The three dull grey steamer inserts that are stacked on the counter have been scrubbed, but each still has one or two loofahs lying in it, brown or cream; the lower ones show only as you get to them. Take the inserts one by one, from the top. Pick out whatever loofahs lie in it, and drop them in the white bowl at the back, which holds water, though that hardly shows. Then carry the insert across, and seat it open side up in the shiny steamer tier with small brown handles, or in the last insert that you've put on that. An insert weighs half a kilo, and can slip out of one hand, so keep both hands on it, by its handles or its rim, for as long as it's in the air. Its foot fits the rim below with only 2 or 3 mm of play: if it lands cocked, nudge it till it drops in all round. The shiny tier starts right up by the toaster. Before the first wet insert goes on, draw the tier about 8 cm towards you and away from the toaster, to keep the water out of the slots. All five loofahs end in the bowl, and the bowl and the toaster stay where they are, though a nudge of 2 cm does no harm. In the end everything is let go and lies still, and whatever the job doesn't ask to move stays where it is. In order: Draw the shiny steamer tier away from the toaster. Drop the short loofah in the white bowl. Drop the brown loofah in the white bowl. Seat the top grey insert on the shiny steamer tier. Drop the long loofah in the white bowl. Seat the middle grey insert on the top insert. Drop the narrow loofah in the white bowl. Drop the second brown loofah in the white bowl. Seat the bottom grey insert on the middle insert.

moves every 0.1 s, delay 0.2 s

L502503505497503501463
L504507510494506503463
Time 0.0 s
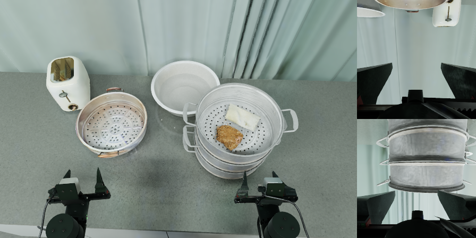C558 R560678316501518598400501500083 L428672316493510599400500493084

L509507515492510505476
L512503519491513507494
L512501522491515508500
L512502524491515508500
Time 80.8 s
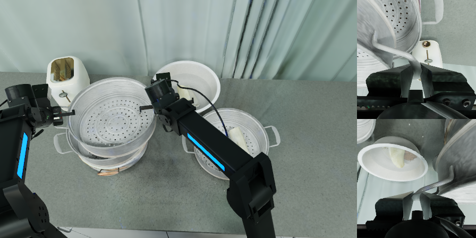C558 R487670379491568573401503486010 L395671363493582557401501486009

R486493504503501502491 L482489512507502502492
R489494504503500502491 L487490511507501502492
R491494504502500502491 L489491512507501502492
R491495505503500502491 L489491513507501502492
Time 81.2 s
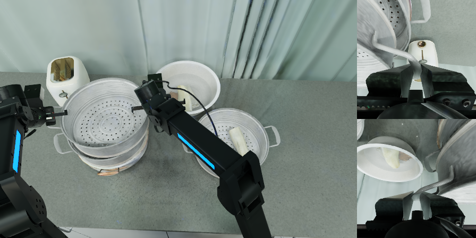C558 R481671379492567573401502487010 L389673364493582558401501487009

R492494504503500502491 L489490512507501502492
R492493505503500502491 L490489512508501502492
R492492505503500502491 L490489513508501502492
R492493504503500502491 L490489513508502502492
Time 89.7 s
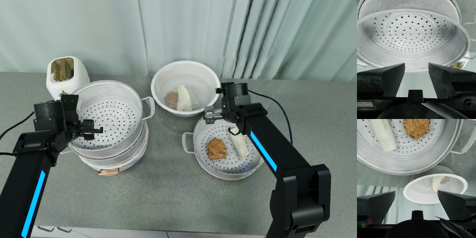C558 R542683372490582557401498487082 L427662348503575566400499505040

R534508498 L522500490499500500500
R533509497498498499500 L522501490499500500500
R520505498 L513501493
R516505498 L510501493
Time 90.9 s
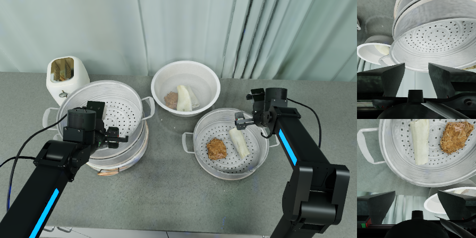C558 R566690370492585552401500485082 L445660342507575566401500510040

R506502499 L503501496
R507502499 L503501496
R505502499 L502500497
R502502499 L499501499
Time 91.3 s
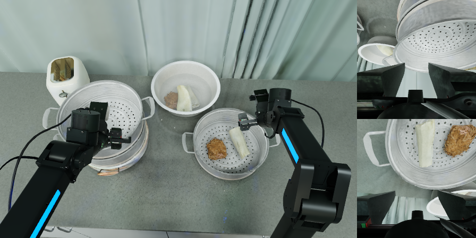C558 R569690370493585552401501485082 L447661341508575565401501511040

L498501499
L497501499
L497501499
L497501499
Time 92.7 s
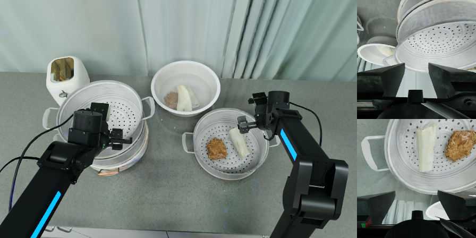C558 R567698369493587548402502482082 L447661341506575566400500509040

R496516500499499496500
R496516501499499496500
R494518500498498496500
R497512499498499497500
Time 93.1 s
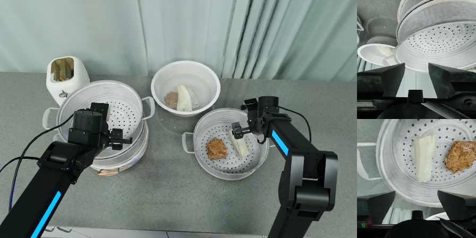C558 R565705369496589545402506479082 L447661341506575566400500509040

R498509500499499497500
R498509500499499497500
R497510499498499497500
R498509499
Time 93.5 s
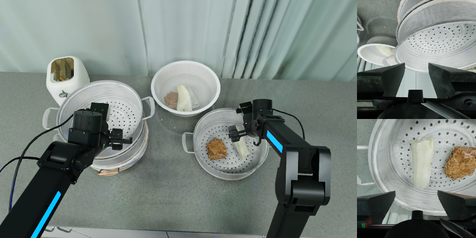C558 R564710369497590543403508477082 L447661341506575566400500509040

R498507500
R498507500499500498500
R497507499
R498505499499500498500
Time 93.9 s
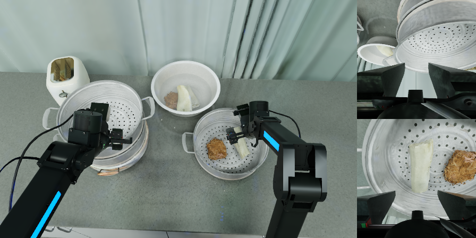C558 R563713368498591541403509476082 L447661341506575566400500509040

hold
hold
hold
hold
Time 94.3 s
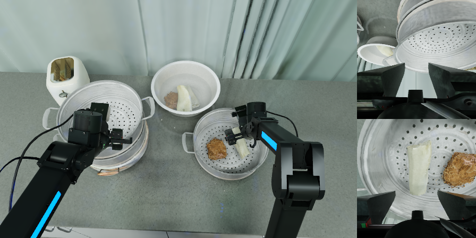C558 R562714368499591541404509475082 L447661341506575566400500509040

R500512500
R500523500
R500529500
R500525501
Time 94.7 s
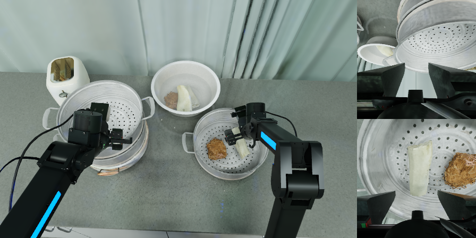C558 R562719368499591540404510475082 L447661341506575566400500509040

R500519502
R500511501
R500509501
R500509501
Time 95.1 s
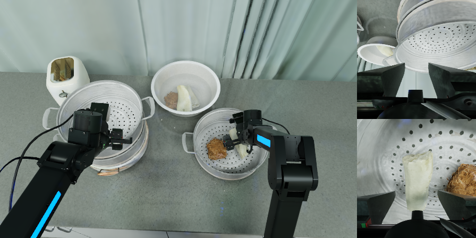C558 R562727368499592540404510475082 L447661341506575566400500509040

R500510500
R500509500
R500508500
R500508500
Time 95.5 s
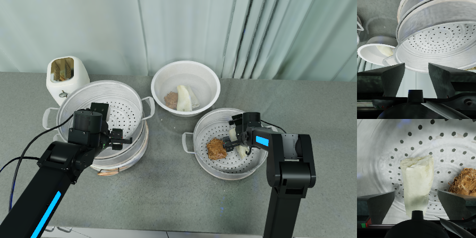C558 R562730368499591541404510475082 L447661341506575566400500509040

R500508500
R500506500
R500503500500500500460
R500501499500500500460
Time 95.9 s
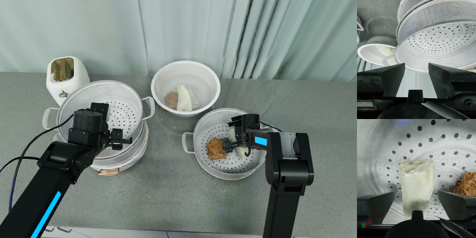C558 R562733368499591541404510475082 L447661341506575566400500509040

R500500499500500500460
R501500499500500500477
R500500499500500500483
R500500500500500500484
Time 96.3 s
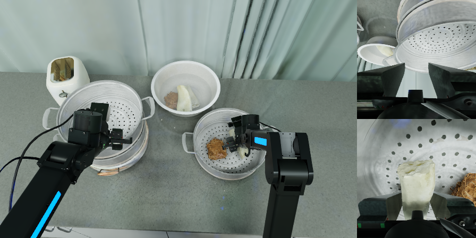C558 R562733368500591541404510476043 L447661341506575566400500509040

R500500499500500500484
R500500499500500500485
hold
hold
hold
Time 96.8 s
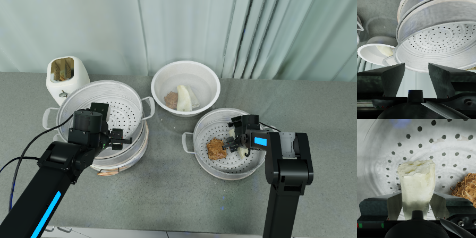C558 R562733368500591541404511476042 L447661341506575566400500509040

hold
R495488502503500500490
R489476504507499500490
R480459511514499500490
R474449517519499500490
R472450525518500501490
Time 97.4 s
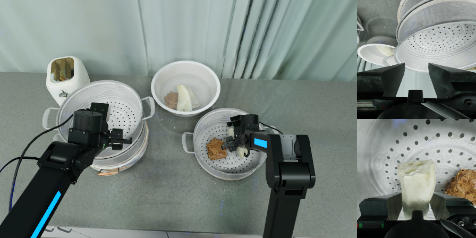C558 R559726368499588547404512475042 L447661341506575566400500509040

R473455530516500501490
R477466529511500500490
R480471528508500500490
R482476528506501500490
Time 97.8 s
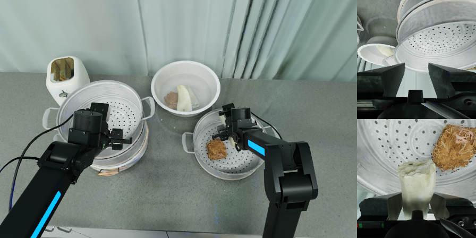C558 R548709378498578563405517476042 L447661341506575566400500509040

R483482526504501500490
R482484527504500500490
R482485528504500501490
R482486529503500501490
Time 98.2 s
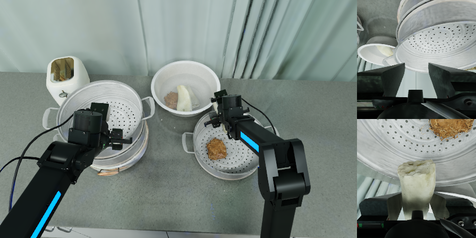C558 R541701388497573568405518476042 L447661341506575566400500509040

R482487529502500500490
R482489530502500500490
R482491529503500500490
R482493530
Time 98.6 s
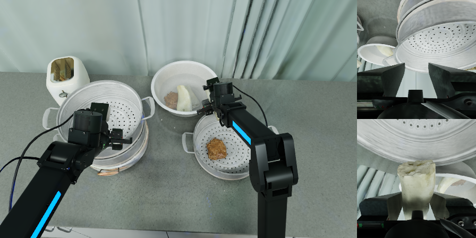C558 R534696400496571571405519475042 L447661341506575566400500509040

R483493531503500500490
R483496531504500501490
R484499532504500501490
R485503532505499502490
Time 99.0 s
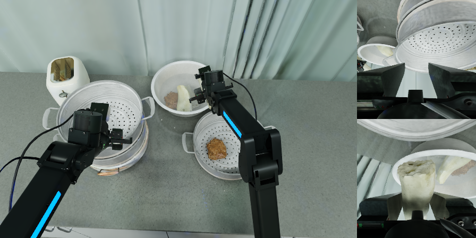C558 R527693412494568574405519475042 L447661341506575566400500509040

R485507532506499502490
R488514531508498503490
R490521528509498503490
R494514518507498502490
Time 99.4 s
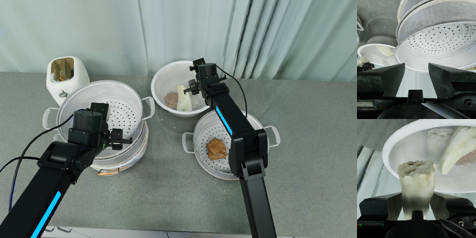C558 R522696424492562578405519476042 L447661341506575566400500509040

R499512514508498502490
R502510514510498503490
R503514514509498503490
R502513509506499502490
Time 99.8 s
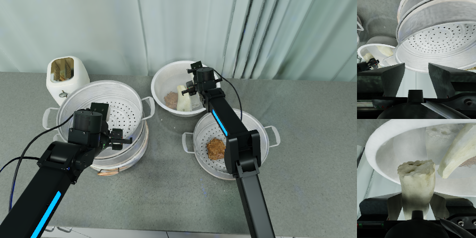C558 R521702430489555583405519475042 L447661341506575566400500509040

R501509507505499502490
R501505507505499502490
R502508506504499501490
R503509505503499501490
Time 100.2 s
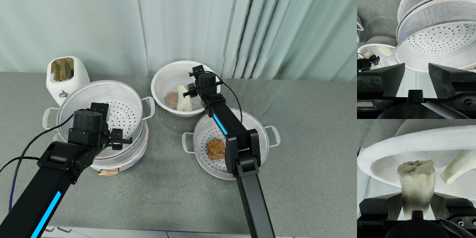C558 R522707432486550586405518474042 L447661341506575566400500509040

R502509505503499501490
R502507505503499501490
R502507504504499501490
R502504504504499501490
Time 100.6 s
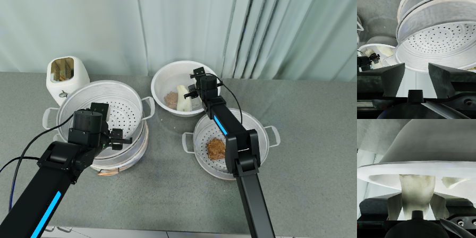C558 R523711433485549586405517474042 L447661341506575566400500509040

R501501504503500501540
R501500503502500500540
R501500502501500500531
R500500502501500500511
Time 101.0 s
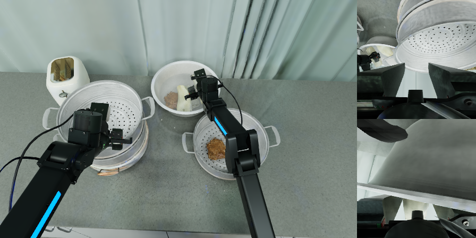C558 R523712433484547587405517474071 L447661341506575566400500509040

R500500502
hold
hold
hold
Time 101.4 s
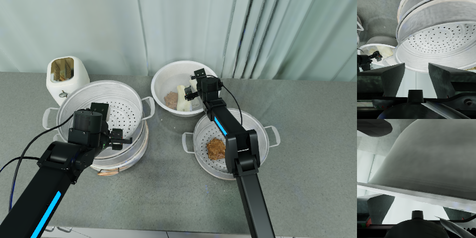C558 R523712433484546587405517474082 L447661341506575566400500509040

hold
hold
hold
hold
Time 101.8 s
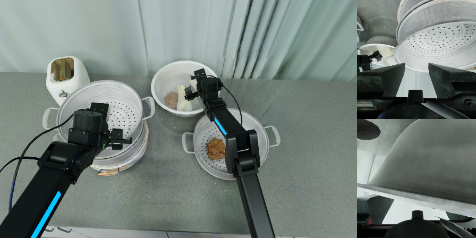C558 R523712434484546587405517474082 L447661341506575566400500509040

R503495489497501500500
R505489478494501500500
R506481471491502501500
R506476470490503502500
R507483466487504502500
R508490463485504501500
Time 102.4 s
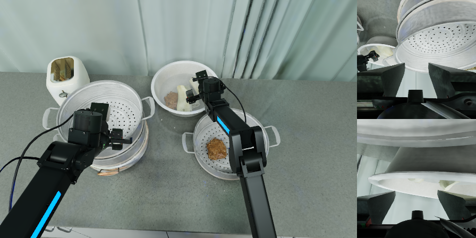C558 R525707424485555583405514474082 L447661341506575565400500509040

R508494461483504501500
R508495461483505501500
R509497460482505501500
R509499459482505501500
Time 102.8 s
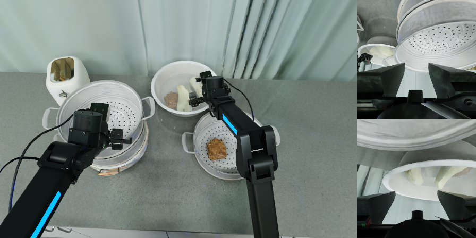C558 R528703410488569571403508476082 L447661341506575565400500509040

R510503458482504501500
R510505458482504501500
R510507458482505501500
R509508458482505500500
